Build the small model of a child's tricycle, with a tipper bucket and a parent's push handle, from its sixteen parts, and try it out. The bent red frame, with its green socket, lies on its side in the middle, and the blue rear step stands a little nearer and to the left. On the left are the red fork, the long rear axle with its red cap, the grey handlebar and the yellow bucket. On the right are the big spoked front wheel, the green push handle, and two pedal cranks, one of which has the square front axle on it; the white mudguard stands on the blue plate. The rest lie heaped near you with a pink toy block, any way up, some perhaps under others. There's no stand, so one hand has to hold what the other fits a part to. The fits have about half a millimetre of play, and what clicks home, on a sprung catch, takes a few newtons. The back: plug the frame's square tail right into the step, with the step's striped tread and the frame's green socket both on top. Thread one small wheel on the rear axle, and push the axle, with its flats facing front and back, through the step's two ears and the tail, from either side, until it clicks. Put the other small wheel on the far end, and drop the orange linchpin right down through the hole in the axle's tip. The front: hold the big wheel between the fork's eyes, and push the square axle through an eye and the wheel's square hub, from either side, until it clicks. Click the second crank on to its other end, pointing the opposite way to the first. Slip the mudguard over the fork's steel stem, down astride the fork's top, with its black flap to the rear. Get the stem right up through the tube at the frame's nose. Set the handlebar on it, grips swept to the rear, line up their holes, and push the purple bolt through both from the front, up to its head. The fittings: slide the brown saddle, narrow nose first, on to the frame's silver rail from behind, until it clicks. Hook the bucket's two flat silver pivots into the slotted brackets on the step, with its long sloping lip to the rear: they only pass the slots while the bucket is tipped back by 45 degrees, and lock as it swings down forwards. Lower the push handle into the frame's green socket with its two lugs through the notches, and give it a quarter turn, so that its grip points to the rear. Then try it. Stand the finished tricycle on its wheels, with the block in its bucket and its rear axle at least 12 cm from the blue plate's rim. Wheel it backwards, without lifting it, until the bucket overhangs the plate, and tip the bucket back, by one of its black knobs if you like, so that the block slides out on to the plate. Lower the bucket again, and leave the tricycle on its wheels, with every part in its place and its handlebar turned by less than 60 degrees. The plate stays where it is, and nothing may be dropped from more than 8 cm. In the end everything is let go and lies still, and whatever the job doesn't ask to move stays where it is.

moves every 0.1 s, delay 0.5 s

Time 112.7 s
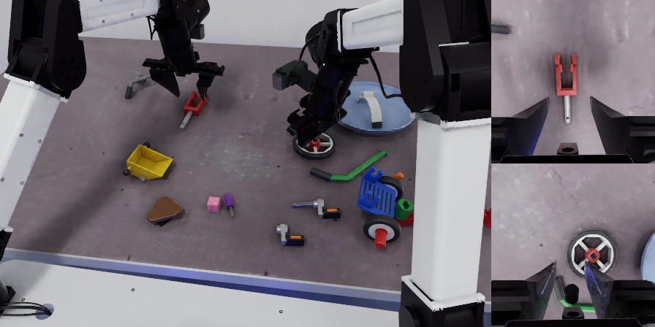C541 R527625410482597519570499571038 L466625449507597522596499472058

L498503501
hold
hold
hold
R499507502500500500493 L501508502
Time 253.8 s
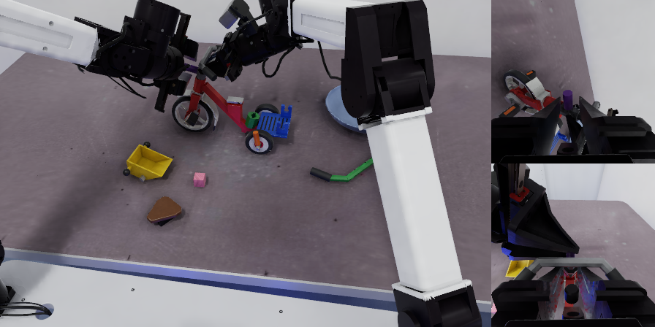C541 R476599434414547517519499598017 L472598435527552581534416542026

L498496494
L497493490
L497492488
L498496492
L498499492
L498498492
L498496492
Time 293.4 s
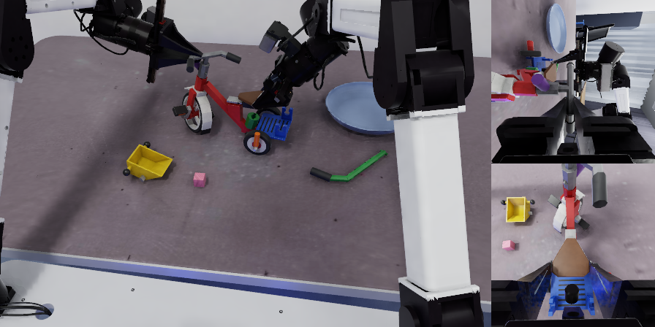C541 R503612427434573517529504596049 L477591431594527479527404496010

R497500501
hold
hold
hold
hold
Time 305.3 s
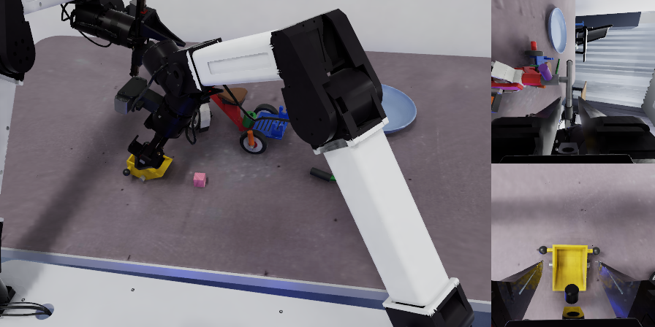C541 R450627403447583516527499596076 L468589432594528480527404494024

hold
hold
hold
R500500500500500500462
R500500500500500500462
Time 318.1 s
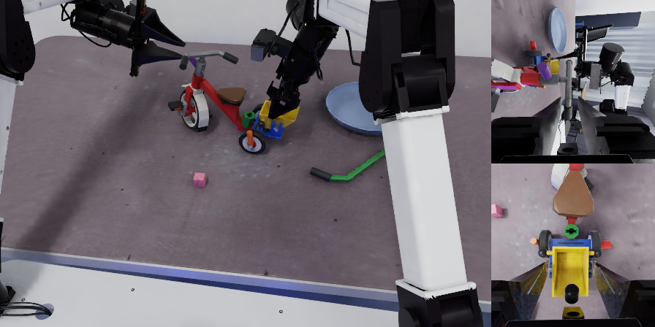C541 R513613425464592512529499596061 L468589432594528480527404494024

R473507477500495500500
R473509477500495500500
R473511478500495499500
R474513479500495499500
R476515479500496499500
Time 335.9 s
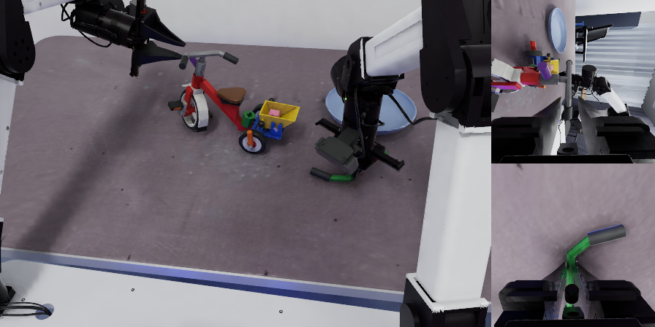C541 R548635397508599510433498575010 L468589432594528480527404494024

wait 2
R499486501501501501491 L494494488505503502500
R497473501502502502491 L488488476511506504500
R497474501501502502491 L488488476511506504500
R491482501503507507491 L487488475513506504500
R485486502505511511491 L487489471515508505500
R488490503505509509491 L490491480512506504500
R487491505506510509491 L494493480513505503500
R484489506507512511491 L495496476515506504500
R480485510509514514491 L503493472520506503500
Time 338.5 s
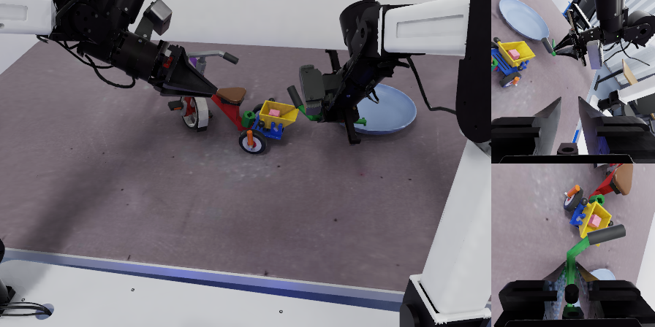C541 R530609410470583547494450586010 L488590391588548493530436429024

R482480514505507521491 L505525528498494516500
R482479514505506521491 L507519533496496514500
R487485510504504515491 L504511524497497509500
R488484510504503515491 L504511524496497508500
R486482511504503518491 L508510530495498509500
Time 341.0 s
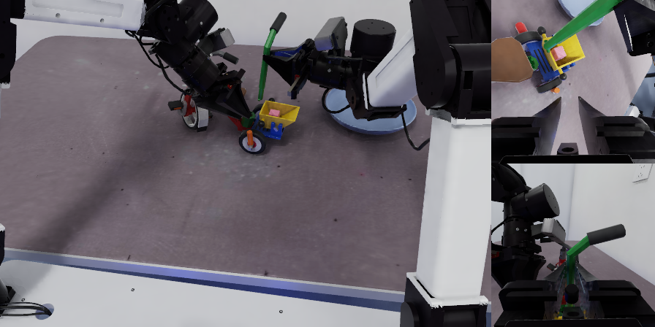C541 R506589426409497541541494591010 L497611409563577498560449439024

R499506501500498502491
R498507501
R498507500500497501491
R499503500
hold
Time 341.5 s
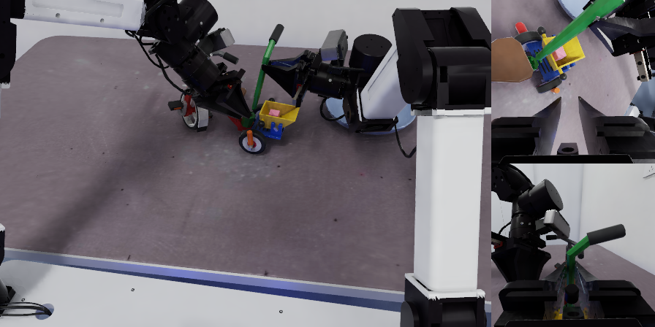C541 R505594427406493534534498594010 L497611409563577498560449439024

hold
hold
hold
hold
hold
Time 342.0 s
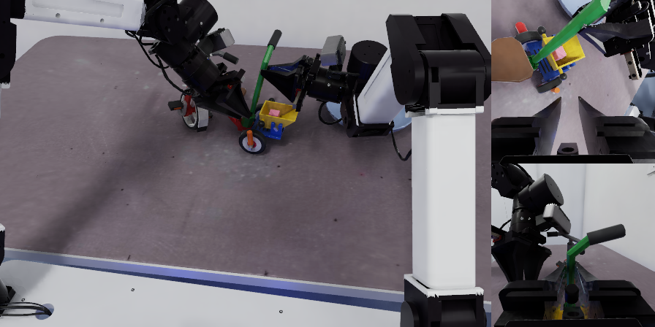C541 R504596427405492530531499595010 L497611409563577498560449439024

R500503500500500502491
R500505501501500503491
R500503501
hold
R500498501
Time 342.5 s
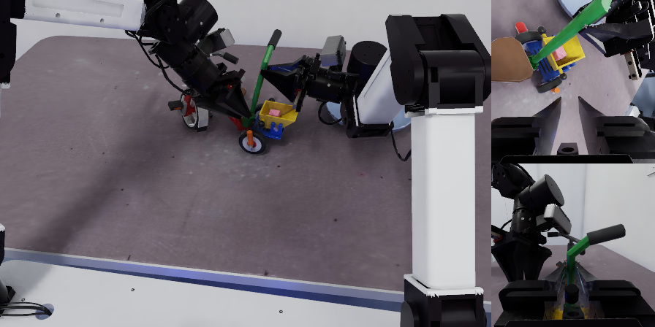C541 R504596427405491530531498595010 L497611409563577498560449439024

hold
hold
R500500501
R500501501
R499503501
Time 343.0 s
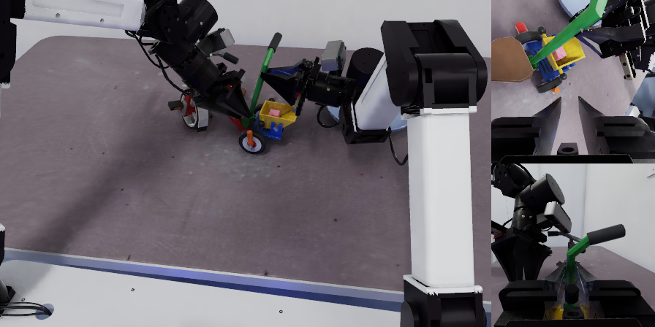C541 R504597427405489530530498595010 L497611409563577498560449439024

R499505500
R498506500
R497508500
R498508501
R499507501
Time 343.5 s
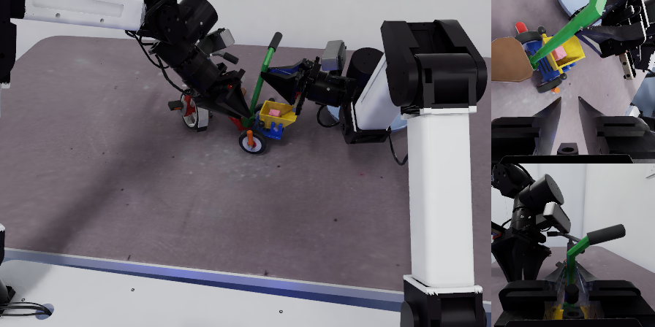C541 R505597427405488530531498595010 L497611409563577498560449439024

R500507500497500500491
R500507500497500500491
R500507500497500500491
R500507500497500499491
R500506500
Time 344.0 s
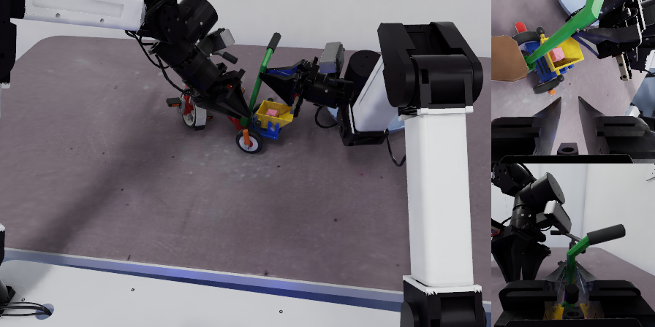C541 R504597427405487530531496595010 L497611409563577498560449439024

R500507500497499500491
R500506499
R500505499
R500505499
R500505499
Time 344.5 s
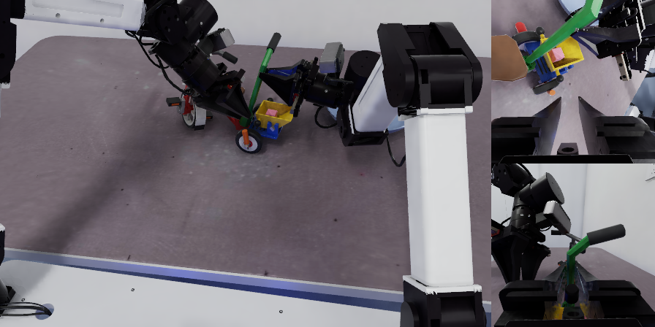C541 R504597428406487531531497595010 L497611409563577498560449439024

R500505499
R500505499
R500504499
R500505499
R500505499
R500504499
R500504499
R501501499
R502498499
R502495498
R502492497
R501493497
R500493497
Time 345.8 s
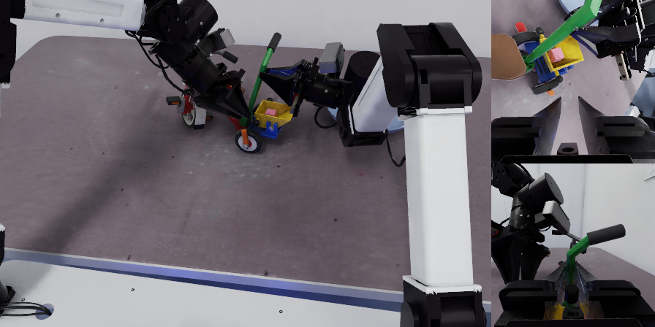C541 R504597428406487531532497595010 L497611409563577498560449439024

R499492497503499499491
R499493497503499499491
R499493498503499500491
R500493498503499500491
R500493499503500501491
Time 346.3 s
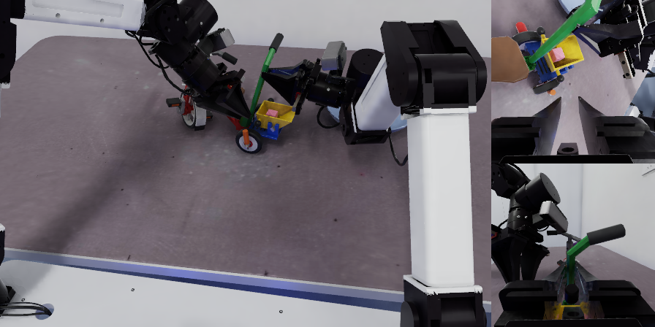C541 R505598428406489532532501595010 L497611409563577498560449439024

R500494501
R500495501
R500497502
R501497502
R500498501
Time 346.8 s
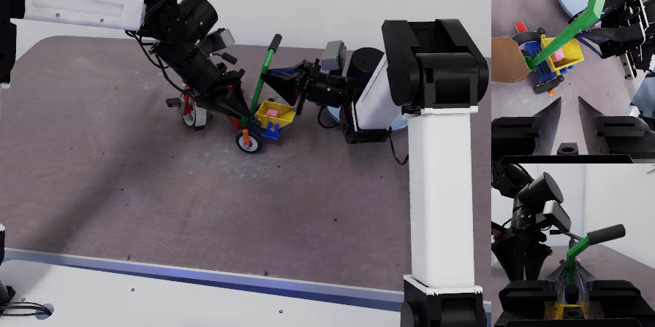C541 R505597427405489530530501595010 L497611409563577498560449439024

hold
hold
hold
hold
R498501501501502500491
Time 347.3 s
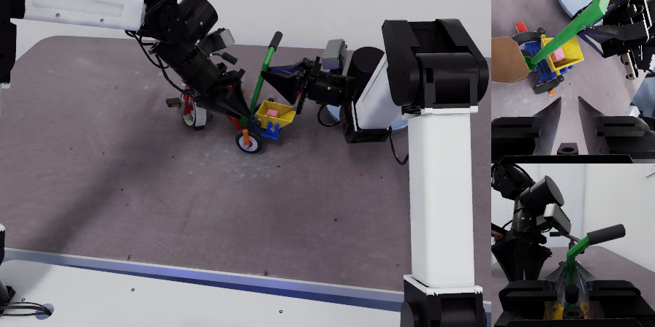C541 R505596427405488530531499595010 L497611409563577498560449439024

R495502501501504500491
R497502500501504500491
R498502500
hold
hold
hold
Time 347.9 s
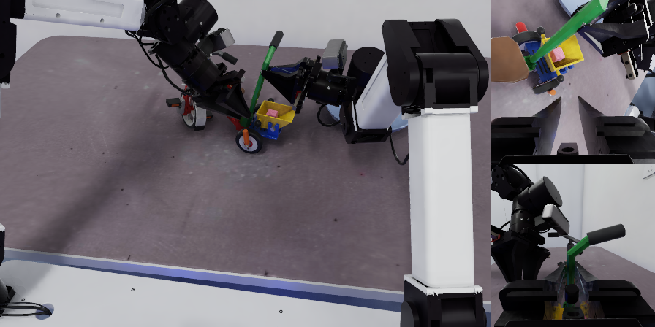C541 R505596427406488533533500594010 L497611409563577498560449439024

hold
hold
hold
hold
hold
hold
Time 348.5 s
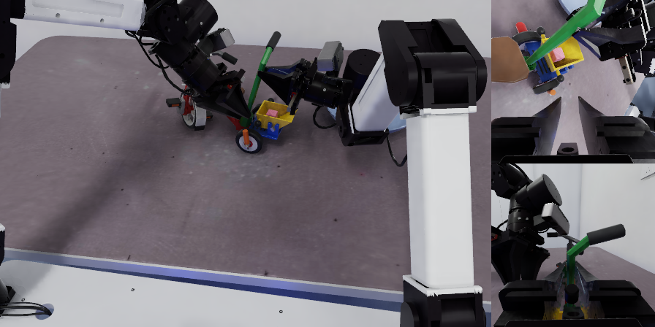C541 R503596427407488534534499594010 L497611409563577498560449439024

hold
R501500500500499499491
R501501500
R500502500
R498502500
R497506500
R497508500
R497508500
R498507499
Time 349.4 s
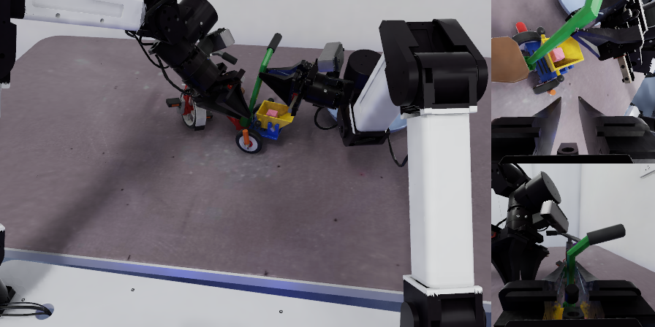C541 R504597428407489534535499594010 L497611409563577498560449439024

R499507500
R499507500
R498507499
R498507499
R499506500
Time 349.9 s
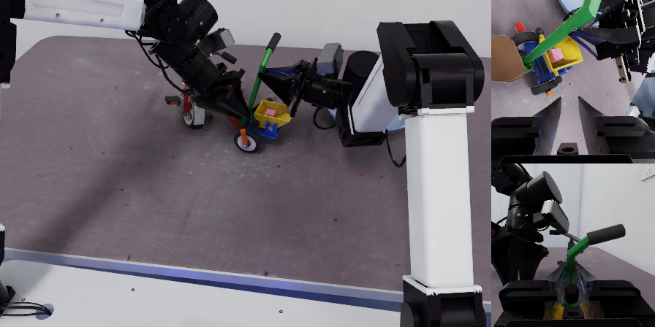C541 R503597428407487534534496594010 L497611409563577498560449439024

R500506500
R500506500
R500505500
R499505500
R499505499
R500505499
R500505500
R500504500
R500504500
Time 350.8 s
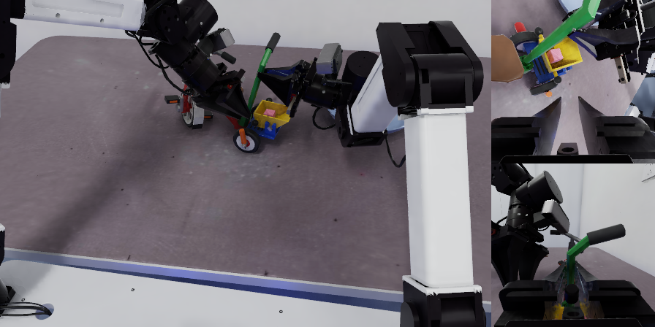C541 R503597428407487533534496594010 L497611409563577498560449439024

R501505500
R501504500
R501504500
R501501499
R502498499
R503495499
R504492498
R503492497
R501493497
R500492498
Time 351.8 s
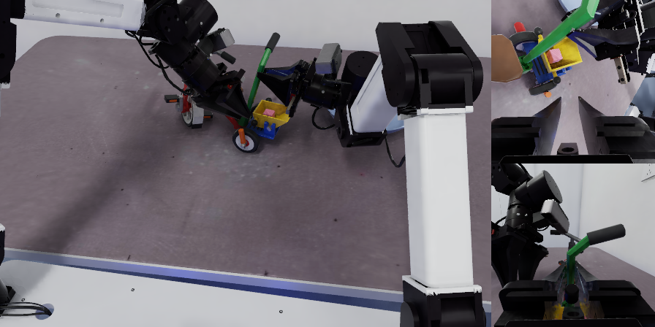C541 R503597428407488534535497594010 L497611409563577498560449439024

R500492498
R500492498
R500492498
R500493498
R500493499
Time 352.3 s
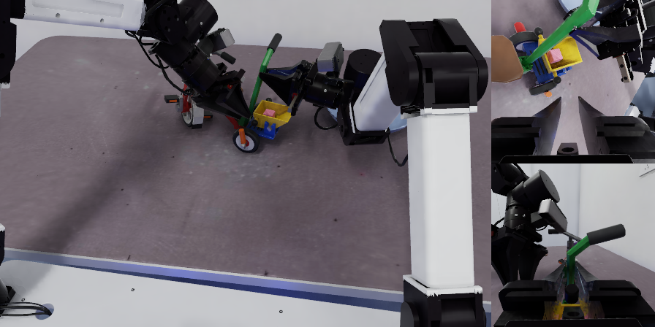C541 R504598428407489535535500594010 L497611409563577498560449439024

R501493501
R501494501
R501496501
R501497501
R501498501
R501499502
hold
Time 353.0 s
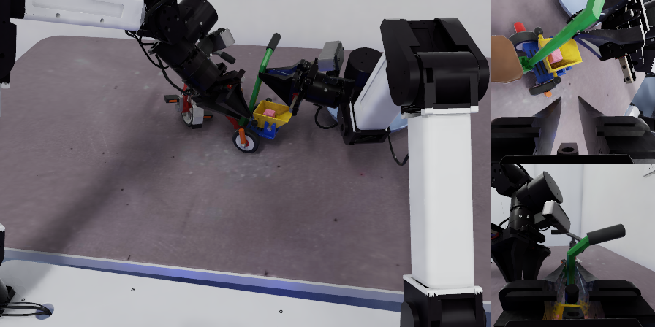C541 R504597427406489533533499594010 L497611409563577498560449439024

hold
hold
hold
R497499501499503501491
R495498502498505501491
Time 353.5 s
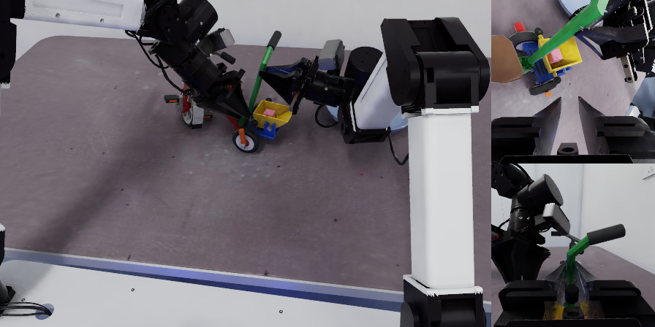C541 R504596427406489533534498594010 L497611409563577498560449439024

R497499502499504500491
R497501500
R498502499
hold
hold
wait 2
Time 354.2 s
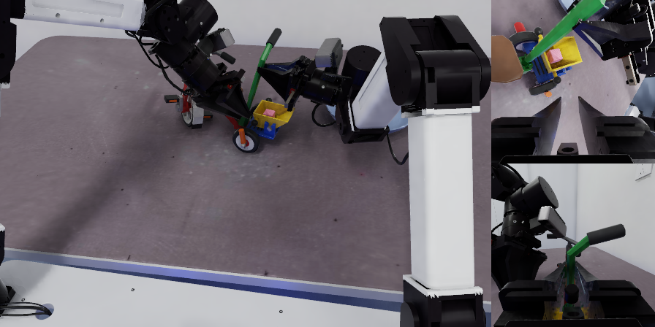C541 R503595428408488538538500593010 L497611409563577498560449439024

hold
hold
R499503500
R498506500
R499505500
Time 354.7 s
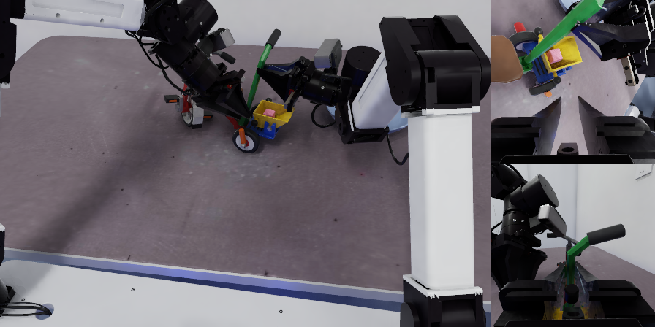C541 R503596428408489538538500592010 L497611409563577498560449439024

R500503500
hold
hold
R499501500501499500491
hold
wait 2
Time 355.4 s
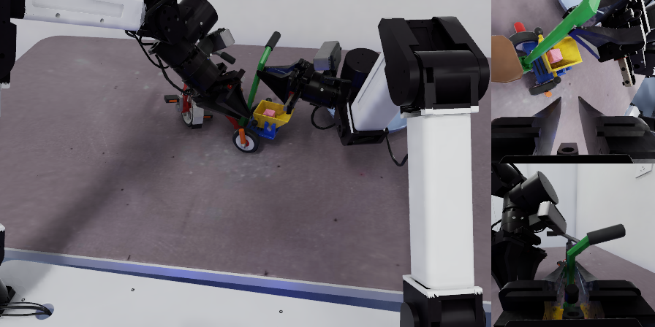C541 R503597428408489538538500592010 L497611409563577498560449439024

hold
hold
hold
hold
hold
R500500499
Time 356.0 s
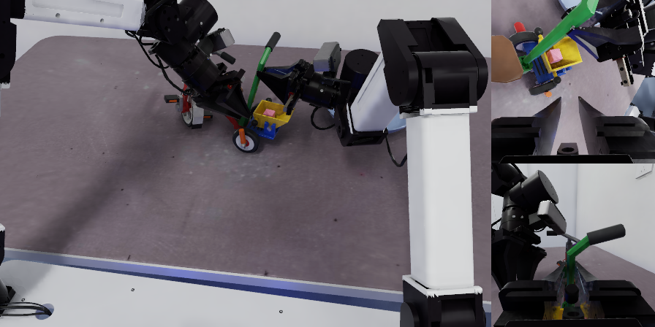C541 R503597428408489538538499593010 L497611409563577498560449439024

hold
R499503499
R499505500
R498507500
R498508501
R499506501
R500503501
hold
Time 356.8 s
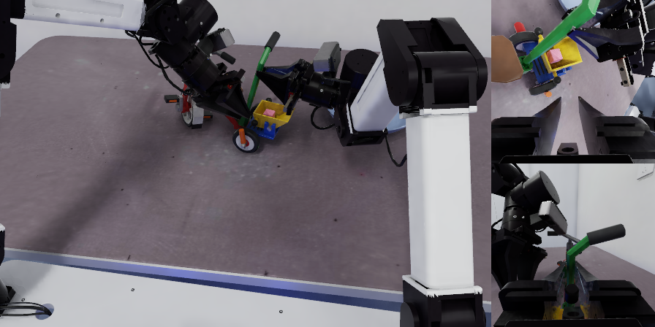C541 R502597428408488537537499593010 L497611409563577498560449439024

hold
hold
R500503501
R499505502
R499507502
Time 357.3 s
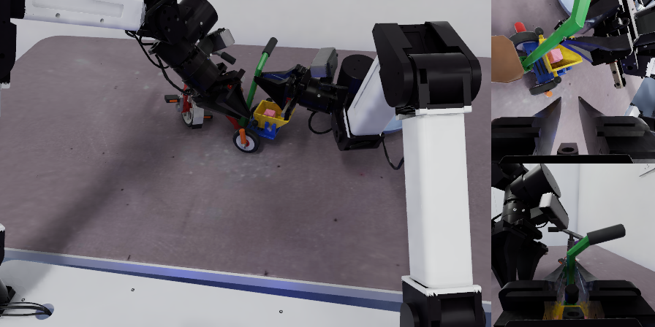C541 R502600428408489537537499593010 L497611409563577498560449439024

R499507502
R499506502
R499505502
R500503501
R501502501
R501502501
R500502501
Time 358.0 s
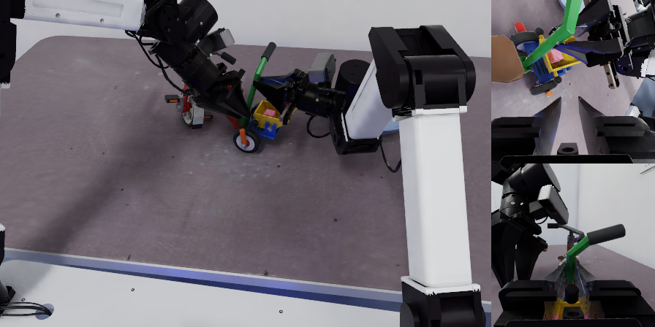C541 R501603428408489536537499593010 L497611409563577498560449439024

R500502501
R501502501
R501502501
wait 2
R500501501498505501491 L489494494
R500502501496511502491 L477487487500502500500
R501502502496512502491 L475485487
R501502502497512501491 L473486487500504500500
R500502501496513501491 L469489485499505500500
R500501500496512501491 L472489487499504500500
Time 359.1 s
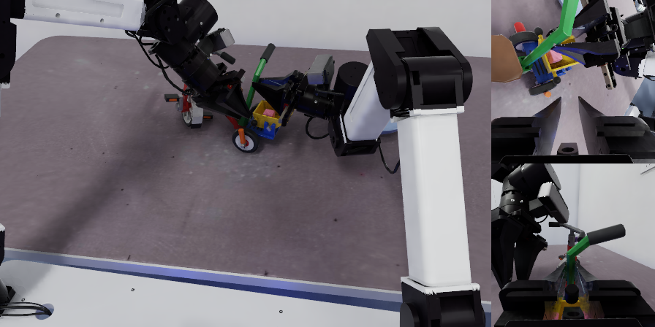C541 R501603428408488538539499592010 L495611409563577498561449439024

R501501501496512501491 L471492490500505500500
R501501500496513501491 L467496492500506500500
R501501500497512501491 L468498494499506500500
R501501501496512501491 L475507502499507499500
R500501501496512502491 L481513508499507499500
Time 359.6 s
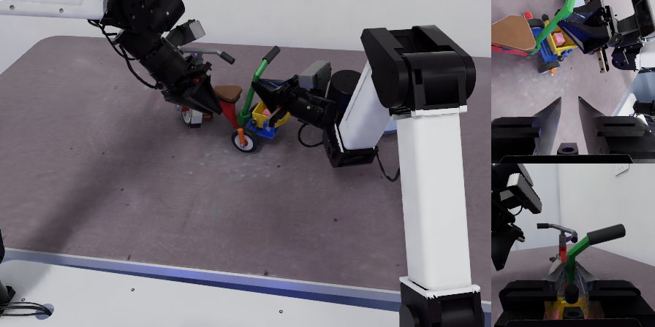C541 R501603429419488557557505582010 L481603404563578496559449437024

R501501501496512501491 L484516511499506499500
R501501500498508501491 L491508507500505499500
R501501500498506501491 L498506506500504499500
R501501500497507501491 L502507507500503499500
R501501500497507501491 L502509507
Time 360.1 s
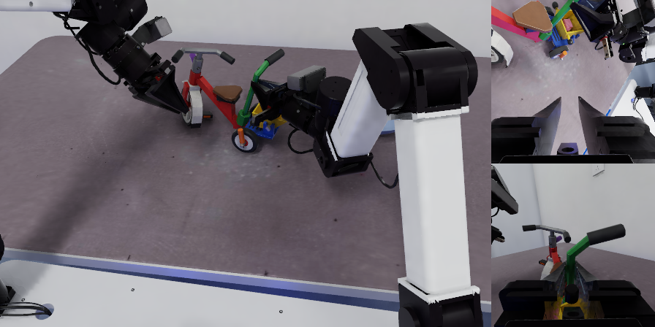C541 R501603429433490573572510568010 L468605404562578491554449433024

R501501500497506500491 L502507507
R501501500498505500491 L502505506500502498500
R501502500498504500491 L502504505
R501501500498504500491 L502503504
R501501500497510501491 L502501502
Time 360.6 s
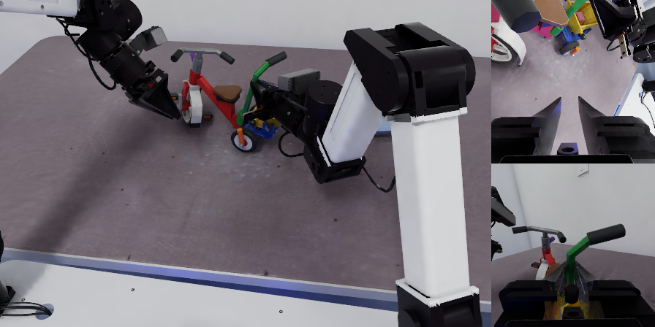C541 R501603429443491582581513557010 L465611409561578488552449431024

R501502500495515502491 L502499501
R503502501494519503491 L502499500
R503502501494520503491 L502499499
R504502501493520503491 L502499499
R504502501493520502491 L502499499
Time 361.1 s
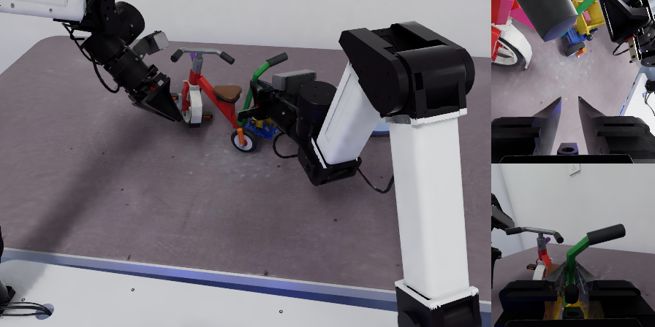C541 R501603429450493586585515550010 L465613411561578488550449430024

R502502500493519503491
R503502500494520503491
R503502500494520503491
R503502500494519503491
R503502500494519503491
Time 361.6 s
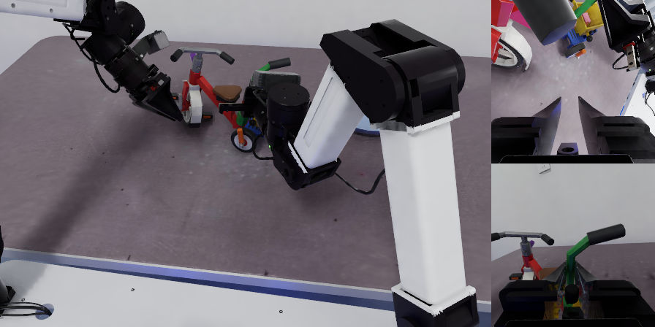C541 R501603429483500599596521517010 L466613411562577488550449430024

R502502500494519503491
R503502499494520503491
R502502499494519503491
R502502499496512502491
R502502499498504501491
